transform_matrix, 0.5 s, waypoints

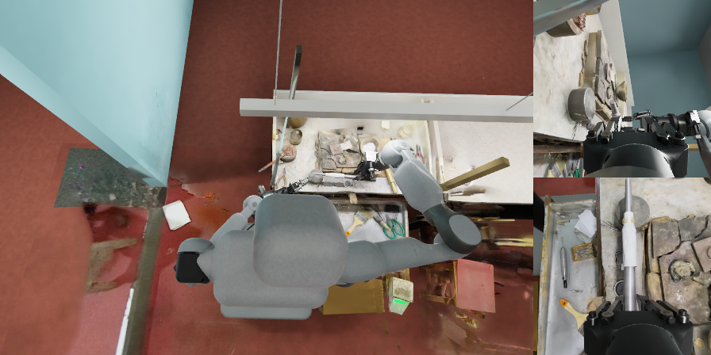R 411 -395 67, -1 22 -97, 100 -3 -2, 23. L 377 -179 126, 50 -86 -5, -4 -8 100, 39. Camera -19 17 1312, 32 0 -95, 2 -100 1
right matrix: 0.037 0.999 -0.010 0.411 0.974 -0.033 0.222 -0.395 0.222 -0.018 -0.975 0.067; gripper: 0.023
left matrix: 0.865 -0.042 0.501 0.377 0.496 -0.084 -0.864 -0.179 0.079 0.996 -0.052 0.126; gripper: 0.039

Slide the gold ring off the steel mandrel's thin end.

right matrix: 0.083 0.996 0.014 0.405 0.972 -0.084 0.219 -0.369 0.219 -0.004 -0.976 0.103; gripper: 0.000
left matrix: 0.864 -0.042 0.501 0.397 0.496 -0.087 -0.864 -0.205 0.080 0.995 -0.055 0.119; gripper: 0.038
